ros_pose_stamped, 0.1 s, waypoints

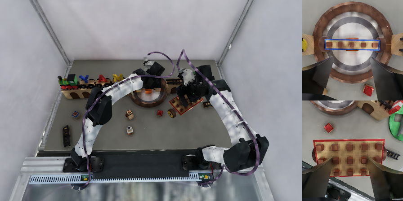R 278 -228 208, 51 30 -81, 57 -82 5, 78. L 439 -35 120, 70 2 -72, 4 -100 1, 84. Camera -184 -23 902, 54 -2 -84, -2 -100 2
right_pose: {position: {x: 0.2783, y: -0.2283, z: 0.2085}, orientation: {x: -0.905, y: -0.290, z: -0.302, w: 0.071}}
right_gripper: {position: 0.0779}
left_pose: {position: {x: 0.4387, y: -0.0345, z: 0.1199}, orientation: {x: -0.926, y: -0.019, z: -0.376, w: 0.003}}
left_gripper: {position: 0.0836}

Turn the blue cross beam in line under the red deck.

right_pose: {position: {x: 0.2696, y: -0.2279, z: 0.2035}, orientation: {x: -0.909, y: -0.290, z: -0.289, w: 0.081}}
right_gripper: {position: 0.0370}
left_pose: {position: {x: 0.4390, y: -0.0344, z: 0.1204}, orientation: {x: -0.924, y: -0.023, z: -0.381, w: 0.002}}
left_gripper: {position: 0.0840}
